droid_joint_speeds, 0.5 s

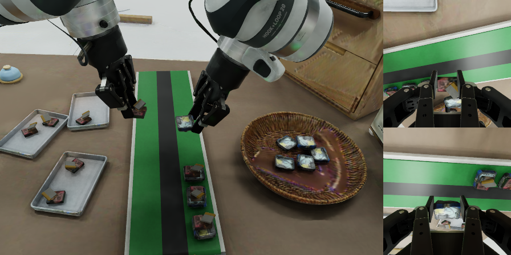R joints -1 8 26 -121 28 131 89, 492 -42 111, -7 41 -91, -99 -17 0, 42. L joints -21 0 -7 -120 -18 123 -98, 488 93 146, -5 -25 -97, 99 -14 -1, 31. Camera 6 -17 516, 75 -3 -66, -1 -100 3

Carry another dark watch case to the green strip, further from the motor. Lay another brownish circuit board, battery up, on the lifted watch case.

[0.07, 0.02, 0.02, 0.02, -0.03, 0.08, 0.19, 0.98, -0.04, 0.03, -0.04, 0.02, 0.02, 0.06, -0.23, 1.00]
